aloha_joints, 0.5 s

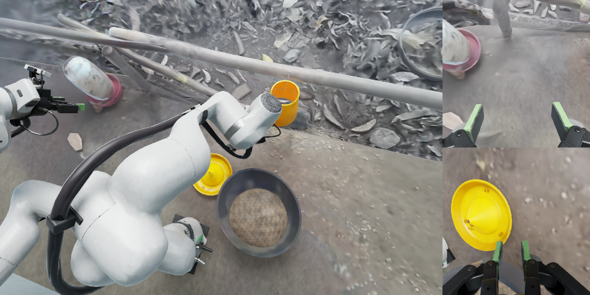R joints 4 5 -25 -132 16 114 -84, 408 -316 148, -25 32 -91, 77 -50 -39, 30. L joints 4 -62 7 -161 1 125 12, 346 261 382, 45 -2 -89, -2 -100 0, 91. Camera 212 -471 1031, 20 23 -95, 32 -93 -16
[0.072, -1.086, 0.114, -2.802, 0.021, 2.185, 0.201, 1.00, 0.067, 0.083, -0.440, -2.305, 0.276, 1.996, -1.474, 0.33]

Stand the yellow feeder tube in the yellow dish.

[0.072, -1.086, 0.114, -2.802, 0.021, 2.185, 0.201, 1.00, -0.027, -0.231, -0.524, -2.327, 0.434, 1.979, -1.385, 0.33]
